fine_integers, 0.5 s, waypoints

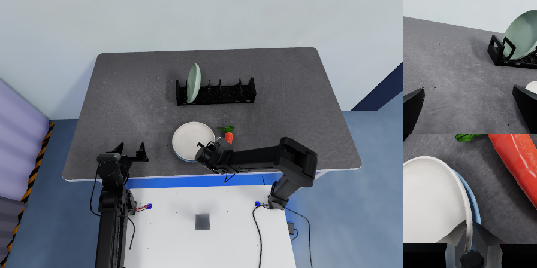R 234 -50 45, 69 8 -72, -45 -73 -51, 6. L 230 279 139, 96 -17 -22, -12 -97 22, 91. Camera -159 1 930, 47 -1 -88, -4 -100 -1
23359,-4976,4515,-24678,9250,-9446,610,22957,27900,13881,22742,582,17902,9115

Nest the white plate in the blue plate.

23274,-4837,5057,-24551,9199,-9388,2518,22958,27898,13890,22740,579,17905,9115
